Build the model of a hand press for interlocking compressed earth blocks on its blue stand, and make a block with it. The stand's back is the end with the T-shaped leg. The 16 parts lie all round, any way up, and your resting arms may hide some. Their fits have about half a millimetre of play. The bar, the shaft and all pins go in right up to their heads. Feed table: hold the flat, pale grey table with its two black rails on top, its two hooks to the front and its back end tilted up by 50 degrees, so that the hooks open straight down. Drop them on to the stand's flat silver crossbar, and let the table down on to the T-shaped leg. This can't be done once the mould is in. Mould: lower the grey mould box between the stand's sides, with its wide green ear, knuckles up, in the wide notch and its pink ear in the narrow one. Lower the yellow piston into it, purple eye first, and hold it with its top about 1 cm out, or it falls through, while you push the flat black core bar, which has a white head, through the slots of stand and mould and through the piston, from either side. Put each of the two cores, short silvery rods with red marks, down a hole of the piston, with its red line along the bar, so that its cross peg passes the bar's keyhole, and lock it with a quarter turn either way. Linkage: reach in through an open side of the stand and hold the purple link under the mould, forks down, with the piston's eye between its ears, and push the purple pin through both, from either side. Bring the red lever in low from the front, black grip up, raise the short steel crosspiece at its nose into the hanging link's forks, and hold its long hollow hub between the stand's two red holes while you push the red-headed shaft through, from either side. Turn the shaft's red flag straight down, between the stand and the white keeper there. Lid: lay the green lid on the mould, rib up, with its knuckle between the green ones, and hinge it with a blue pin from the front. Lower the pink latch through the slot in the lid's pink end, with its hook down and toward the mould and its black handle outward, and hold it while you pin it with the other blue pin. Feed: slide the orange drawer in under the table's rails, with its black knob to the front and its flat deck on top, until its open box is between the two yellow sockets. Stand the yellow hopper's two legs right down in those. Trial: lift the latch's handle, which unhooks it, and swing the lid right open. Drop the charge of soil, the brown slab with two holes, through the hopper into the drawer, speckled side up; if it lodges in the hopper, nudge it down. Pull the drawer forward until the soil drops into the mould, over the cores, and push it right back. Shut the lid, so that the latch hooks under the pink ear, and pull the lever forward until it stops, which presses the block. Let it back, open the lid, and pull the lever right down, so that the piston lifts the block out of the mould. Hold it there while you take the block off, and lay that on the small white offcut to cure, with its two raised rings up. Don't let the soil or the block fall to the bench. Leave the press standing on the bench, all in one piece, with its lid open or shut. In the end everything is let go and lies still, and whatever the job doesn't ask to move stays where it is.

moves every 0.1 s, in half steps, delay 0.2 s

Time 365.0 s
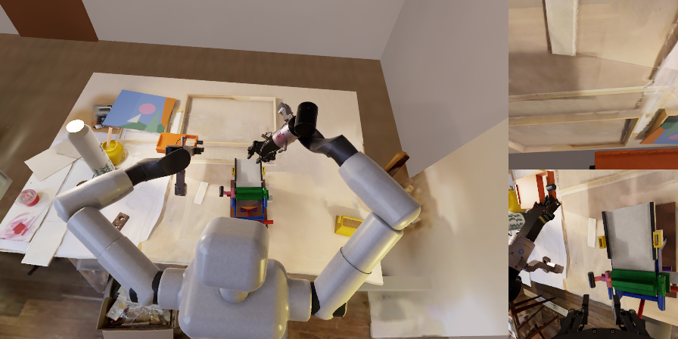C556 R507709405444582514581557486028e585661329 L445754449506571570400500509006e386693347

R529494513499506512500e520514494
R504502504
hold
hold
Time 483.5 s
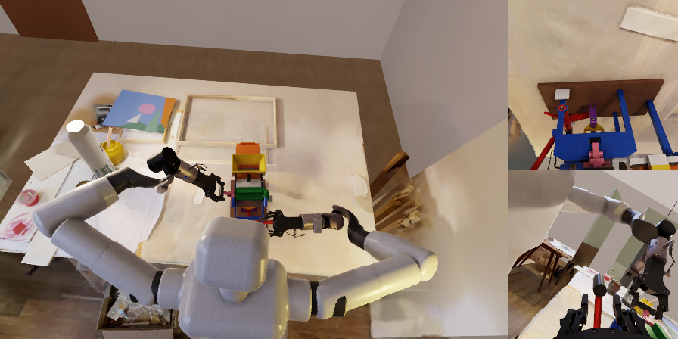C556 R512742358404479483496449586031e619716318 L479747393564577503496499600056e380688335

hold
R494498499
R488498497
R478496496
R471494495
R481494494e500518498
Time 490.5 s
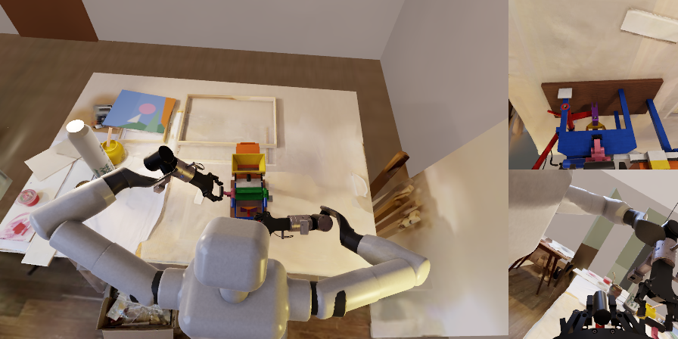C556 R501740355404478484497450586019e618725317 L477745392564577502497499600056e379689333

L502504502
L504506502
L506506499
L506506499
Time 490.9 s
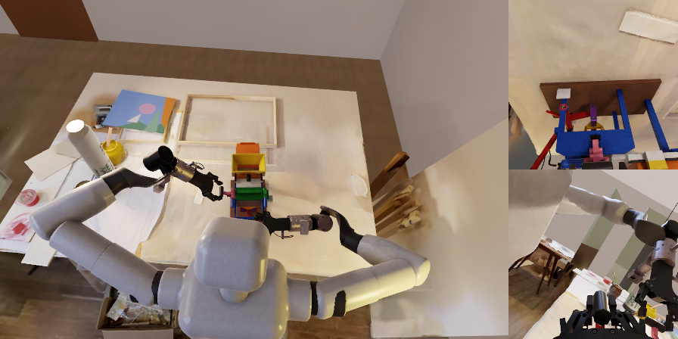C556 R501740355404478484497450586019e618725317 L476745392564577503496499600056e379689333

L506506499
L506506499
L506506499
L506506497498500502494
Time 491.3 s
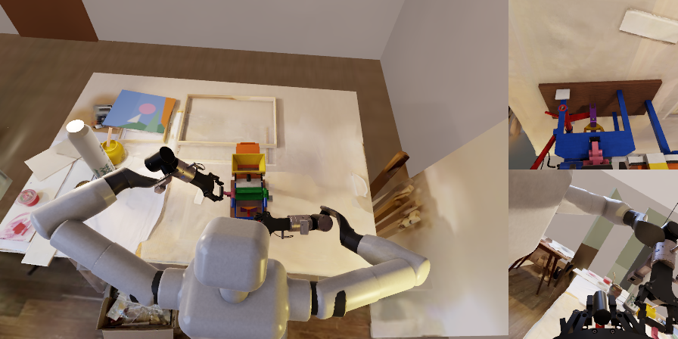C556 R501740355404478484497450586019e618725317 L477746393564577503496499600056e379689334

L506506497498500502494
L504504500e501506506
Le498508504
hold
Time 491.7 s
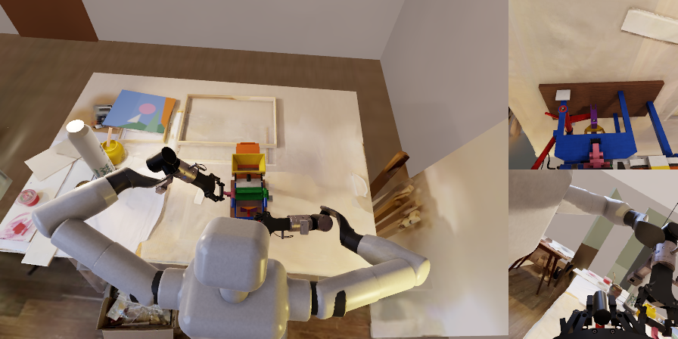C556 R501740355404478484497450586019e618725317 L478747392564577503496500600051e380689335

L500498500500500500478
L500498500500500500478
L500500502502500500484
L500500502502500500490
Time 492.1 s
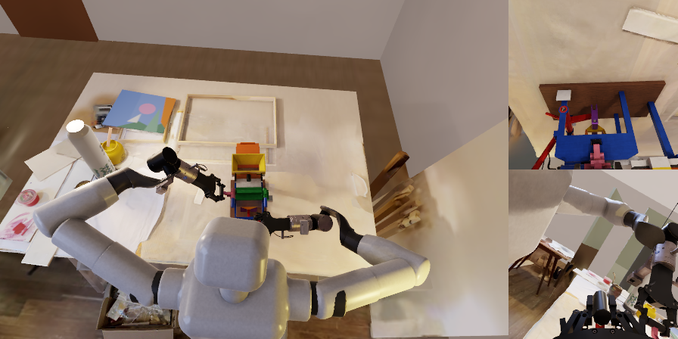C556 R501740355404478484497450586019e618725317 L478747392564577502496500600042e379689335

L500498502500500500490
L500498502500500500490
hold
hold
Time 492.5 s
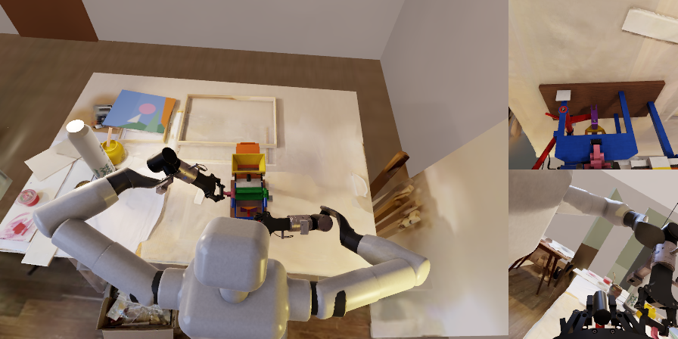C556 R501740355404478484497450586019e618725317 L478747392564577503496500600039e379689335

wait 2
L504494502
L508488501
L512478501
L516472501
L514468501
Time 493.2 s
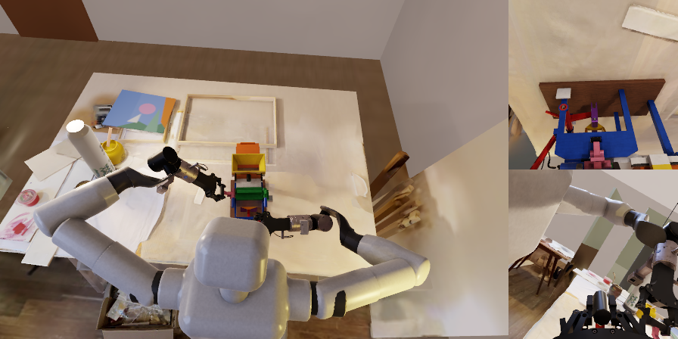C556 R501740355404478484497450586019e618725317 L479746392564577502496500600039e380689336

L512468501
L514454503
L516442503
L528430503
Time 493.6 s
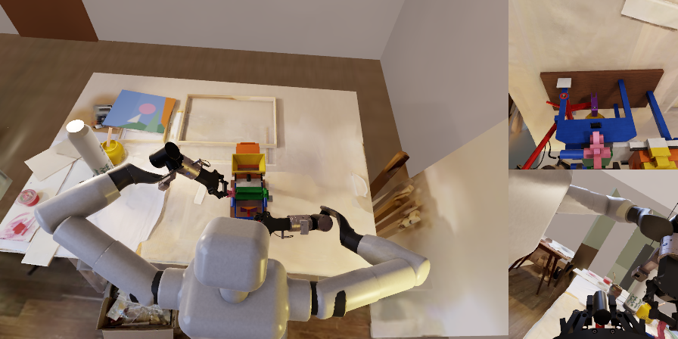C556 R501740355404478484497450586019e618725317 L482740392564577502496500600039e382686337

L538428503
L549432504
L555436503
L563444504
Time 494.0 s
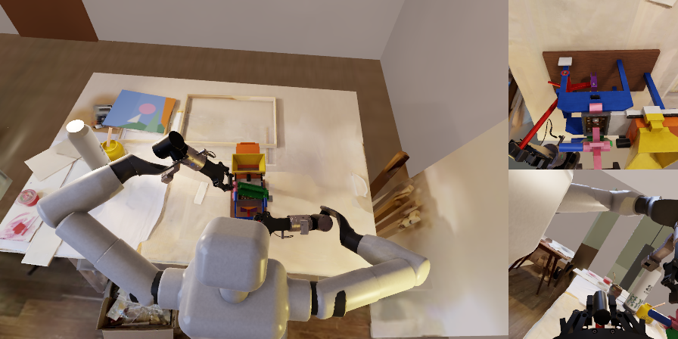C556 R501740355404478484497450586019e618725317 L488728392564577502496500600039e387680339

L567450504
L551466503
L536480503
L528486501
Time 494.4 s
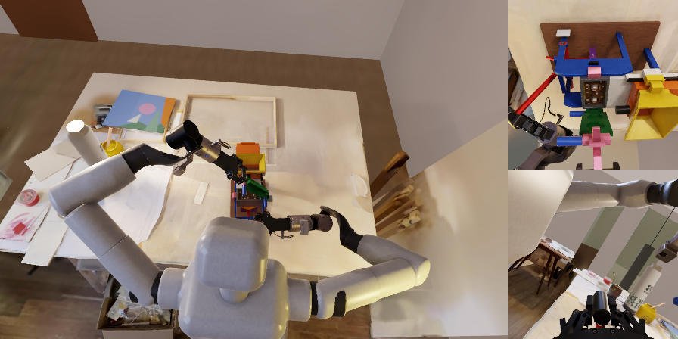C556 R501740355404478484497450586019e618725317 L500718393564577502496500600039e395674343

L528488499
L528488501
L522490502
L524492500
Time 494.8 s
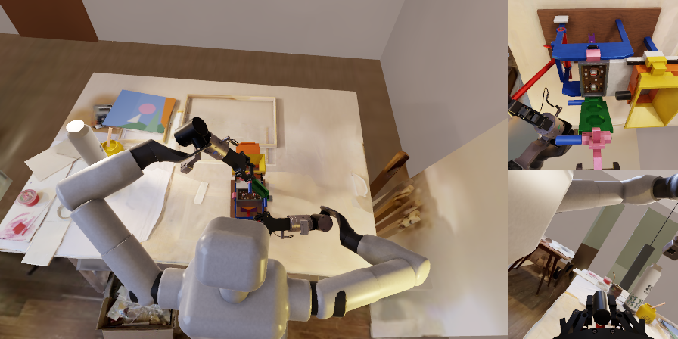C556 R501740355404478484497450586019e618725317 L505715393564577503496499600039e399671345

L526494502
L530496499
L530496501
L530494499
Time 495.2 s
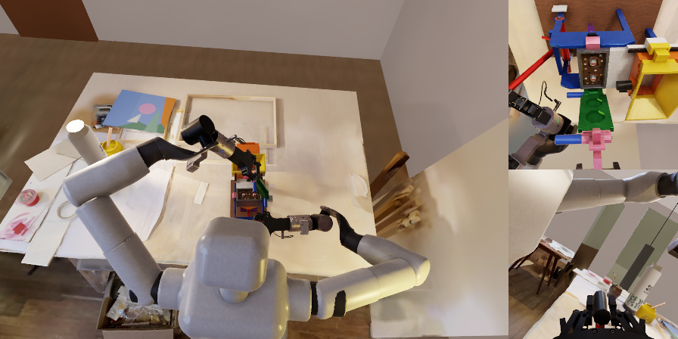C556 R501740355404478484497450586019e618725317 L511713393564577503496499600039e404670347

L522496500
L524498500
L528500501
L532500499
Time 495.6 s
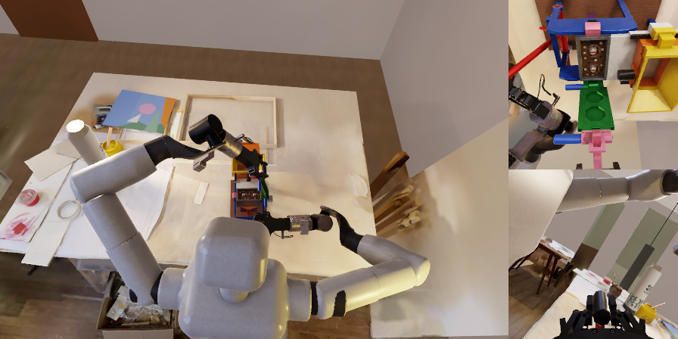C556 R501740355404478484497450586019e618725317 L516713394564577503496499600039e408669349

L530502501
L530502501
L522502500
L522504500
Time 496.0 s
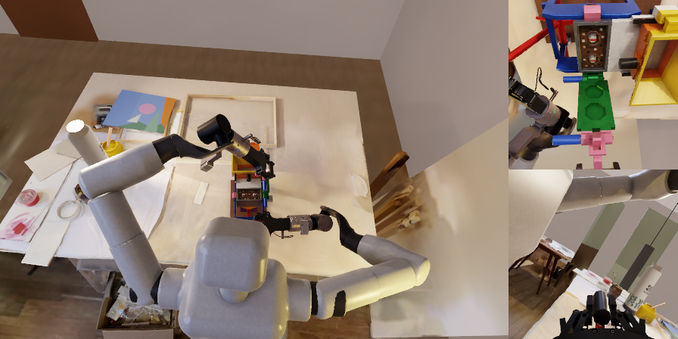C556 R501740355404478484497450586019e618725317 L522713394564577503496499600039e412668351

L526506500
L530508499
L528508499
L522506500
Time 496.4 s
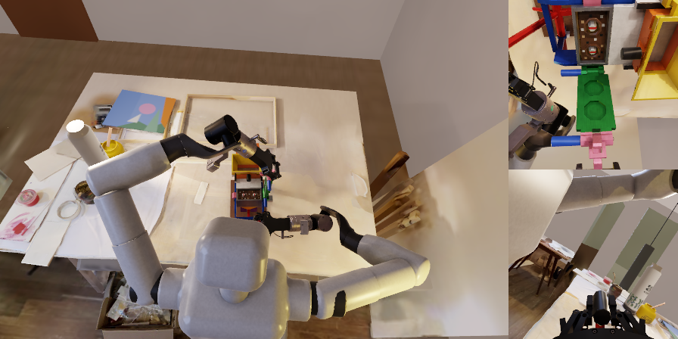C556 R501740355404478484497450586019e618725317 L527714394564577503496499600039e416668352

L520506500e518492500
L518508500e518494500
L516510503
L510506501
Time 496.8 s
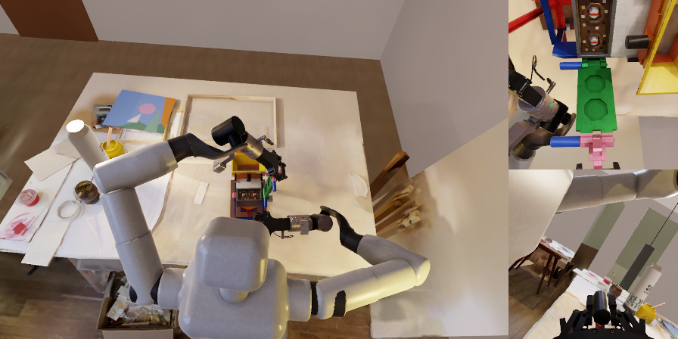C556 R501740355404478484497450586019e618725317 L531715394564577502497500600039e420668353

L510508501
L512508501
L514510499
L512508499
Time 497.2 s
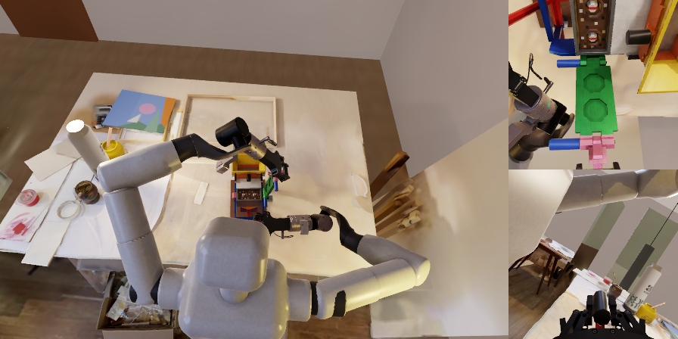C556 R501740355404478484497450586019e618725317 L534716394564577503496499600039e422667354

L510506499
L510504499
L510506499
L508506499
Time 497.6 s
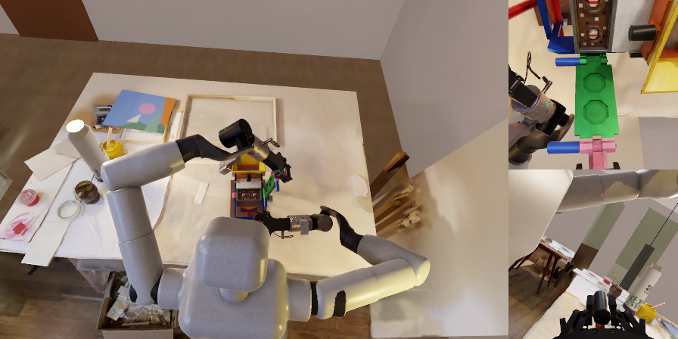C556 R501740355404478484497450586019e618725317 L536718394564577503496499600039e424668355

L506506499
L506504501
L508504499
L508504499
